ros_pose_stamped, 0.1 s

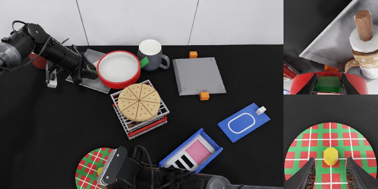R 159 50 56, 28 72 -64, 93 -36 0, 35. L 471 131 73, 16 -55 -82, 96 27 0, 26. Camera 16 -37 628, 56 0 -83, 1 -100 0
right_pose: {position: {x: 0.1590, y: 0.0500, z: 0.0559}, orientation: {x: -0.747, y: -0.513, z: -0.350, w: 0.239}}
right_gripper: {position: 0.0352}
left_pose: {position: {x: 0.4713, y: 0.1306, z: 0.0725}, orientation: {x: 0.575, y: 0.761, z: -0.183, w: 0.240}}
left_gripper: {position: 0.0257}

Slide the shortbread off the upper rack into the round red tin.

right_pose: {position: {x: 0.1889, y: 0.0236, z: 0.0764}, orientation: {x: -0.814, y: -0.467, z: -0.308, w: 0.159}}
right_gripper: {position: 0.0363}
left_pose: {position: {x: 0.4713, y: 0.1306, z: 0.0724}, orientation: {x: 0.575, y: 0.761, z: -0.182, w: 0.240}}
left_gripper: {position: 0.0000}
